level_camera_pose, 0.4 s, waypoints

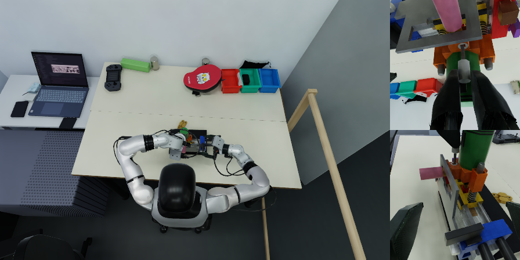R 62 973 445, -91 28 32, 30 -10 95, 81. L -37 944 463, 14 85 51, -96 0 26, 11. Camera 1126, 2 88 48, 100 -2 0
R516743361409528532530490595081 L491736366514585551404500526011

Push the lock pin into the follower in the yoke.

R516743361409528532530490595082 L491738366513587548404500527000
